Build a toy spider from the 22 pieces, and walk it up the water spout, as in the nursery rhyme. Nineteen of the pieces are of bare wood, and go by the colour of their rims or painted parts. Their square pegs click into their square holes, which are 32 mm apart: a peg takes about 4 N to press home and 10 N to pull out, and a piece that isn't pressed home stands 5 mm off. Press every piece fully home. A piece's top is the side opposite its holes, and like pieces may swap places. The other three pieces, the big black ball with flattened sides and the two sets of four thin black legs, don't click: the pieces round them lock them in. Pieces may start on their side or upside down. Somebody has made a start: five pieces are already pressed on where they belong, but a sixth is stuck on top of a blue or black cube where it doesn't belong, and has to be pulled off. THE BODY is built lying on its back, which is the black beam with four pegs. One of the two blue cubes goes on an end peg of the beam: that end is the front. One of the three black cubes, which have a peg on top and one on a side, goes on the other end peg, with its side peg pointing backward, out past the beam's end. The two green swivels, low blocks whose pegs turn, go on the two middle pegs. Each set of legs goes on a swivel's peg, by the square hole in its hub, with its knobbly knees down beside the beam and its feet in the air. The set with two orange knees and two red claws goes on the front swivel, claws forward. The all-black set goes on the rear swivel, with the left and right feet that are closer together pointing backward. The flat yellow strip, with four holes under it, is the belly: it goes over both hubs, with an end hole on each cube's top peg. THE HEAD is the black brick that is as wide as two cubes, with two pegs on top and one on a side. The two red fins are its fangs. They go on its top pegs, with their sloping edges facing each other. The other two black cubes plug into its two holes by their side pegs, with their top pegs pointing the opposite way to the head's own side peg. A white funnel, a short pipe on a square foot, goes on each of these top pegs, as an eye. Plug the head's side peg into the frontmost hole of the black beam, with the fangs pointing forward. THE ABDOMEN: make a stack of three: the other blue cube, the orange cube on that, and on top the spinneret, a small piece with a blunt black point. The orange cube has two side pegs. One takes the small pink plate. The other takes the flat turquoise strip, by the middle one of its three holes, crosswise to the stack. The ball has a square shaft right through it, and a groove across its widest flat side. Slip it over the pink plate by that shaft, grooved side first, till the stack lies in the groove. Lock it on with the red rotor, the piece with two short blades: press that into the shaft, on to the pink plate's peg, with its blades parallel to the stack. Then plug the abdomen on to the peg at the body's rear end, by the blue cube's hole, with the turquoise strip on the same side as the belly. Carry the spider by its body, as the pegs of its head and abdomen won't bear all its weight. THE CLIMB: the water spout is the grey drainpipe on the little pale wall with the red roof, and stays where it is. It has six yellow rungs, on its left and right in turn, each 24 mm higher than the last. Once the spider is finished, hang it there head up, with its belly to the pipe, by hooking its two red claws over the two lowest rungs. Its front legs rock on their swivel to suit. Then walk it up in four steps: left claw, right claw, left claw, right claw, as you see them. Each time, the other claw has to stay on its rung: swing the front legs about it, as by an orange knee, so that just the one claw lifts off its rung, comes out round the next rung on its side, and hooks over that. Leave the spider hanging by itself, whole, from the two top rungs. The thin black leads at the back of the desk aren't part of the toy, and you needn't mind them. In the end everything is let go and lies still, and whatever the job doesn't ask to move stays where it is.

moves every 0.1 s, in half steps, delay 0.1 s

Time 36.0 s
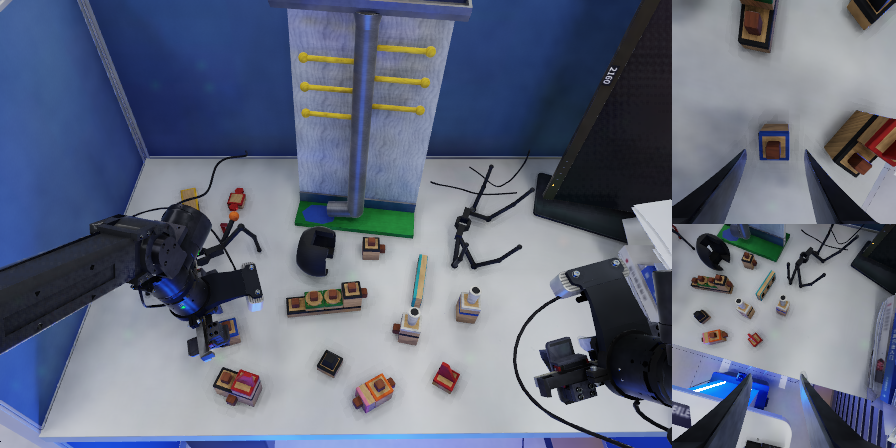C549 R567623312485580558597500526049 L458666340526596509528501404057

L506524505
L505522504
L505514504
L505514504
L505518504
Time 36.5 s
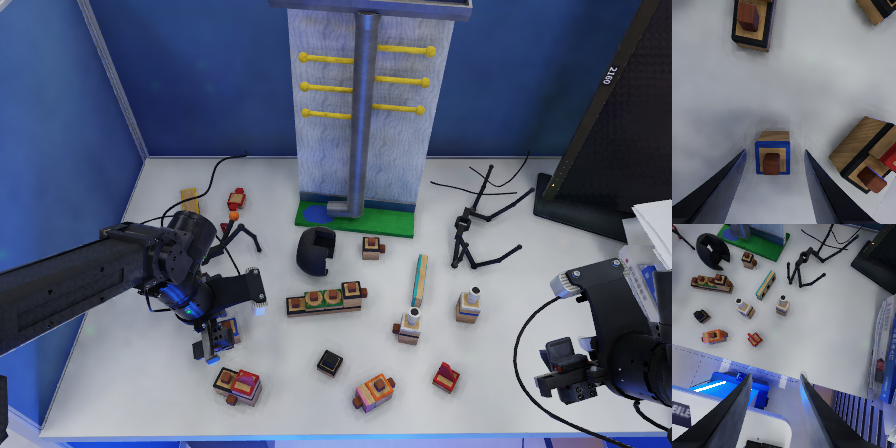C549 R567623312485580558597500526049 L459669341526596509528501404057

L503520503
L502514504
L502508504
L500506503499500502460
L500504503499500502460
